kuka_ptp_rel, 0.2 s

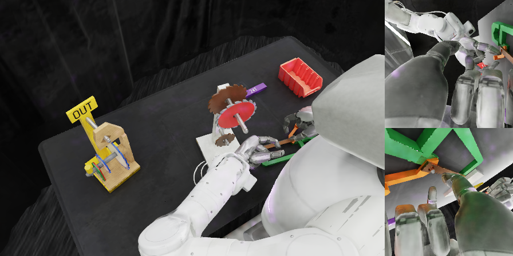R joints 62 -75 -28 111 -86 -37 -13, 322 -234 37, 14 50 -85, -96 27 0, 21, tips -43 -80 197, -41 -107 196, -24 -78 98, -3 -82 92, 18 -87 80. L joints 60 -37 -13 97 -44 1 9, 277 -107 124, -58 -80 -18, 76 -45 -47, 21, tips -44 77 196, -43 106 195, -25 75 101, -5 78 96, 15 81 86. Camera 65 416 960, 44 -35 -83, -61 -80 1

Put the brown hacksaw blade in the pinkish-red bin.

R: PTP_REL {A1 -1.26, A2 -0.31, A3 -0.32, A4 0.44, A5 1.20, A6 -2.59, A7 -0.60}
R: GRIP(23.5)
L: PTP_REL {A1 -0.09, A2 0.10, A3 0.05, A4 -0.12, A5 0.02, A6 -0.03, A7 0.03}
L: GRIP(23.0)
